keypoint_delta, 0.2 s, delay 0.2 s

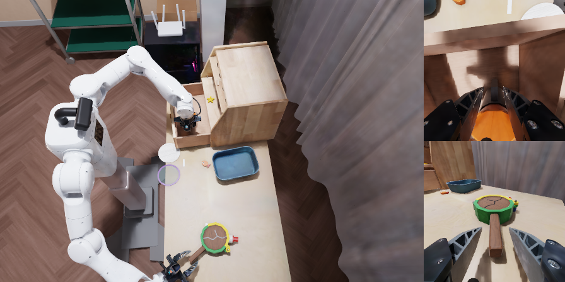R -81 1379 97, 70 38 60, 65 0 -76, 51. L -121 1333 787, 0 100 8, -100 0 -5, 35. Camera 1431, 1 89 46, 100 -1 0

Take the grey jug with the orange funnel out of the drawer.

R500500500503500497497500503 L499516500494500500503501500
